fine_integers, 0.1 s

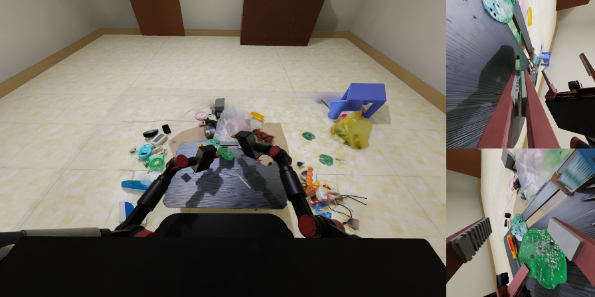R 672 -74 103, 67 47 -58, -36 -47 -80, 70. L 607 22 62, 55 -67 -49, 32 -38 87, 2. Base. Camera 109 0 766, 61 0 -79, 0 -100 0
67239,-7404,10314,-20880,8621,-6341,7000,60747,2223,6194,19869,7172,4116,222,0,0,0

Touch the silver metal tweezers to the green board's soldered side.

66600,-7129,10055,-21151,8313,-6166,6293,60790,2306,6583,19863,7173,4138,0,-1,0,0
